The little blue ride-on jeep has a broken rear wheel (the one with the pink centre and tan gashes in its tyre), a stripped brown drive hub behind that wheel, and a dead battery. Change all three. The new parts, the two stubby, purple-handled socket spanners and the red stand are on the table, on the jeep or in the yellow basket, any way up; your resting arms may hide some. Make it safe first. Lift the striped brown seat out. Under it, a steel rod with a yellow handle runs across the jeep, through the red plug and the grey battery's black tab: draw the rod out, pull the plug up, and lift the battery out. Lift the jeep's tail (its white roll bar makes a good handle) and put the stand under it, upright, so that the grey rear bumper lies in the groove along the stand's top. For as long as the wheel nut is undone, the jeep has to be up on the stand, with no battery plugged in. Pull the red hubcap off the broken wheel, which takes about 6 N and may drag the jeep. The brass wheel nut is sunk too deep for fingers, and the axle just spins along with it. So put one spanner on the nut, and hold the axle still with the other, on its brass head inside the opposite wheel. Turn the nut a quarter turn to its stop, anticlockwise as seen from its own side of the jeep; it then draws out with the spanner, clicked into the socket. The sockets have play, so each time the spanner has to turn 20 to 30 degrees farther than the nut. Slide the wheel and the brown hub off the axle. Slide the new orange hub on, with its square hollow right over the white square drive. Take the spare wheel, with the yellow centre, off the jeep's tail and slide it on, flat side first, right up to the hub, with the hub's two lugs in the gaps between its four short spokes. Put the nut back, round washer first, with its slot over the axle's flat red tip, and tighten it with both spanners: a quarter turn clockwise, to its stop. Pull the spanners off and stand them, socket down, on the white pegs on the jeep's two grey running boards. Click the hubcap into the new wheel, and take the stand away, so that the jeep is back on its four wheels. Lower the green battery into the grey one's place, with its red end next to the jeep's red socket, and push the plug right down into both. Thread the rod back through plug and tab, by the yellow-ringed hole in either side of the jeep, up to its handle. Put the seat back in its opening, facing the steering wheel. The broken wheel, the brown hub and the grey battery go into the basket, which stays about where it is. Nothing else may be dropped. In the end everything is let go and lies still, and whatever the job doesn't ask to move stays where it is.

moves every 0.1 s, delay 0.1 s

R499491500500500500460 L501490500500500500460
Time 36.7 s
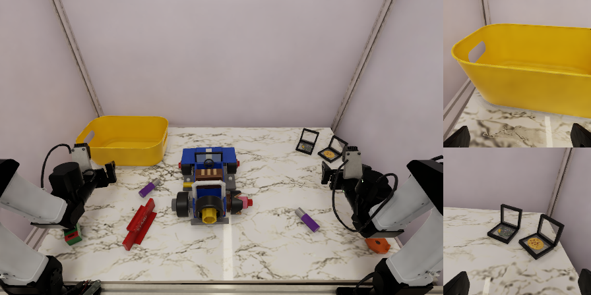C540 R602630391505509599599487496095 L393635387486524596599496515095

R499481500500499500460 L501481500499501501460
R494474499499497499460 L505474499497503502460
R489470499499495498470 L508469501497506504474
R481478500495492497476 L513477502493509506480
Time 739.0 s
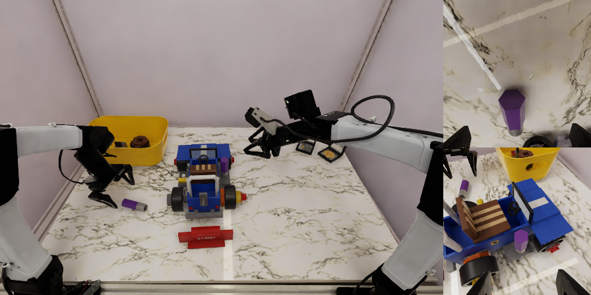C540 R521608386421554528532499595056 L419646364531595496528495596093

L500497494496498498500
L500499495497499499500
L501499496
L500499497
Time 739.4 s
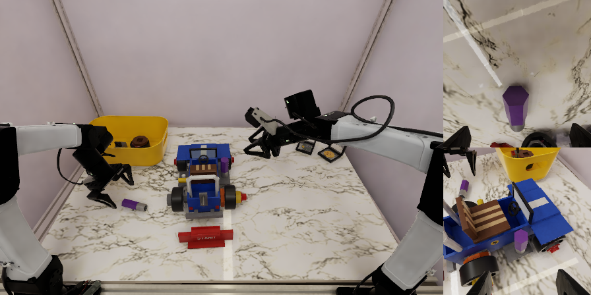C540 R521608386421554528532499595056 L419645363533594494526497596093

L500499497
L500499497
L500499498
L500499498
L500499498
L500499498
L500499498
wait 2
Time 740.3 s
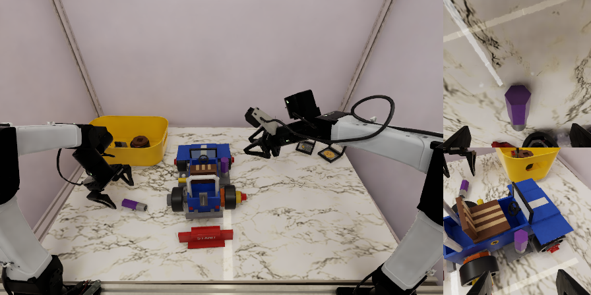C540 R521608386421554528532499595056 L419645363533594493526498596093

hold
hold
hold
hold
L501503500500500499462
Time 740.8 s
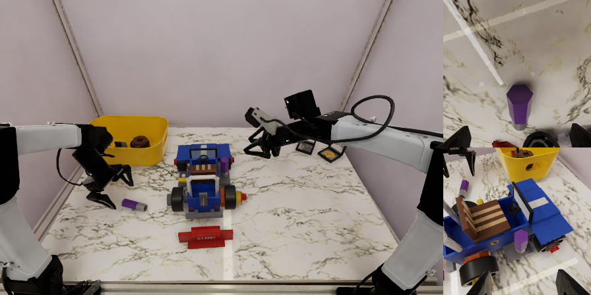C540 R521608386421554528532499595056 L419645362533594492526499596093

L503506500500500499462
L505513499500500500476
L506519498
L506520497
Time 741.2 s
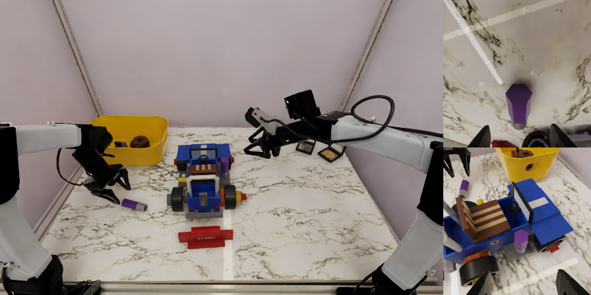C540 R521608386421554528532499595056 L419645363533594493526498597056

L506522495
L507520495
L508520495
L507517495
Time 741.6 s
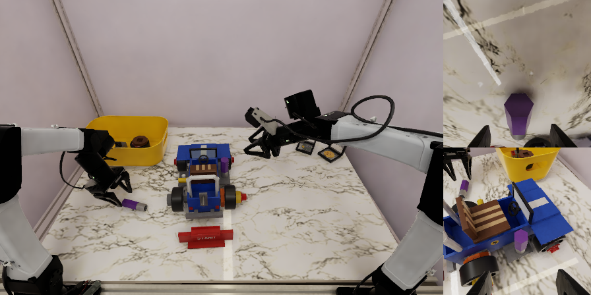C540 R521608386421554528532499595056 L420650362533594493524499597056

L507516495
L506516495
L507517494
L506517493
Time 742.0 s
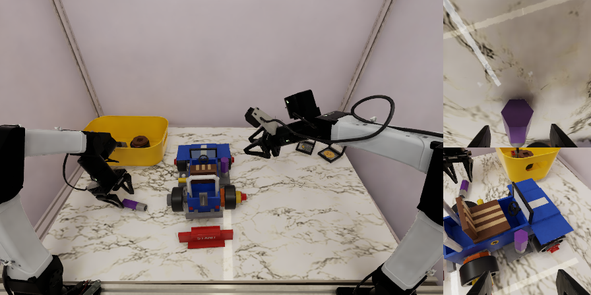C540 R521608386421554528532499595056 L421652363533594493524498597056

L506515493
L505512494
L505511494
L505510493
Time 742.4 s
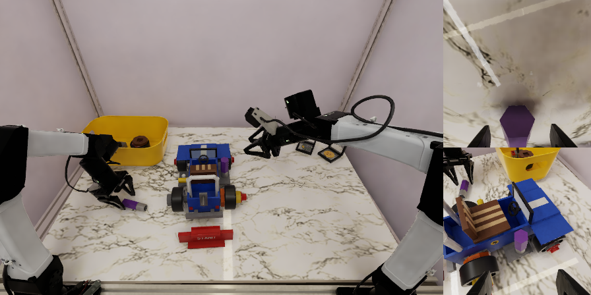C540 R521608386421554528532499595056 L421653363533594494524498597056

L504510493498502500500
L504510492497502500500
L504509493497502500500
L504509493
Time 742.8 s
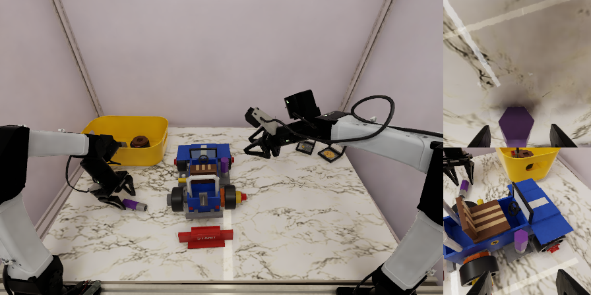C540 R521608386421554528532499595056 L421654363533594493524499597056

L504507494
L504506495
L504507495
L504507495
L504507495
L504506495
L504506495
L503506495
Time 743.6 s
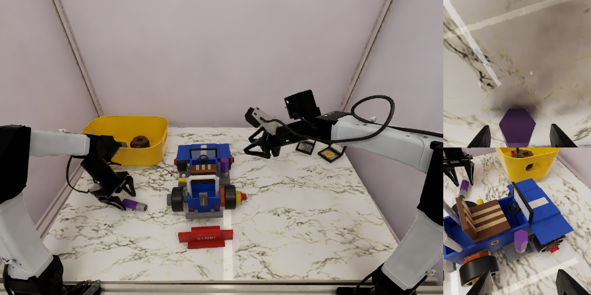C540 R521608386421554528532499595056 L422654363533594493524499597056

L503506495
L503506495
L503506495
L502506495
L503506495
L502506495
L502505496
L501505496
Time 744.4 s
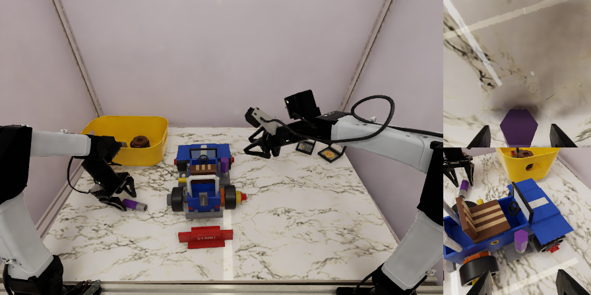C540 R521608386421554528532499595056 L422654362533594492525500597056

L501504496
L501504496
L501504495
L501504496
L501504496
L501504496
L501504496
L501504496
L501503497
L501502498
hold
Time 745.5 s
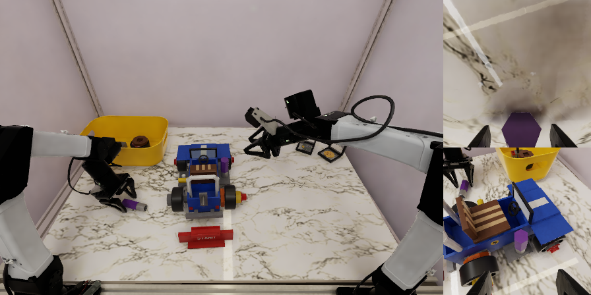C540 R521608386421554528532499595056 L422655362533594491525500597056

hold
L501501499500500500460
L501501499500500500460
L500500500500500500460
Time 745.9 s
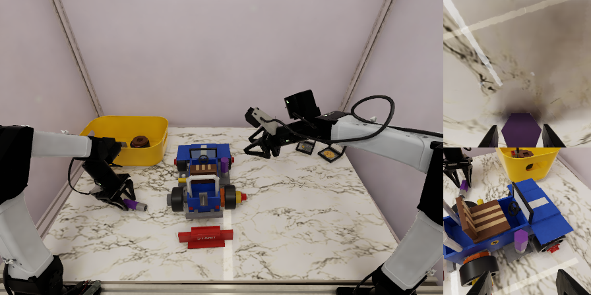C540 R521608386421554528532499595056 L422656362533594492525500597035

L500500499500500500471
L500500499500500500471
L500500499500500500471
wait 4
L499487500502501500490
L498474501503502500490
L496466504508505498490
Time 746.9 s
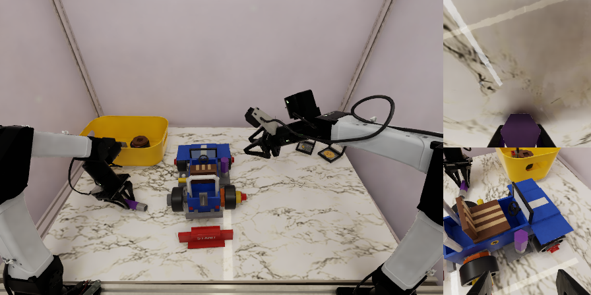C540 R521608386421554528532499595056 L422655361534594491525500597029

L494458509514509497490
L493457517520512495490
L493459520524515494490
L493463522525516493490
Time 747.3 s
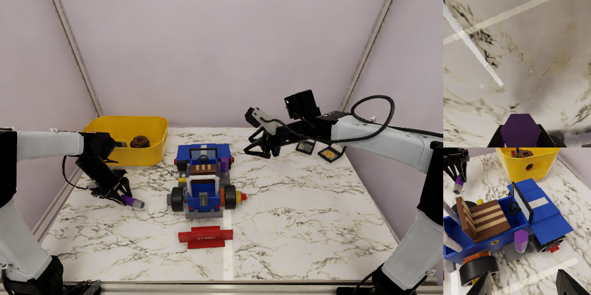C540 R521608386421554528532499595056 L421647362536593499534489593029

L495464523526518494490
L497466522527519495490
L498466523528520496490
L499466524530520496490
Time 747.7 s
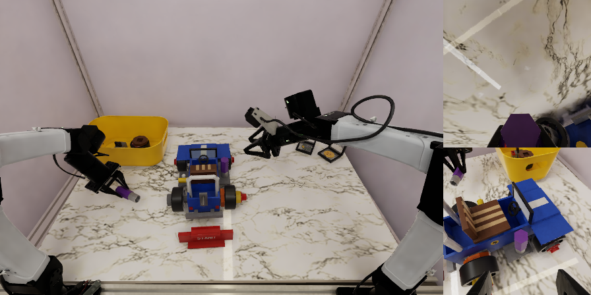C540 R521608386421554528532499595056 L420640365540591510547470583029

L499466524530520497490
L500468524530520498490
L501469523529520499490
L503469522529520500490
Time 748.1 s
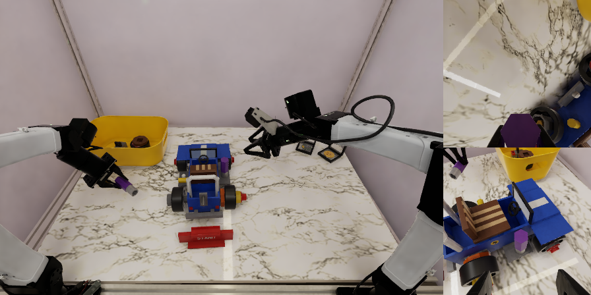C540 R521608386421554528532499595056 L420634369545586522559453565029

L504469522530520500490
L505468523530520501490
L505468523531520501490
L506468524531520502490
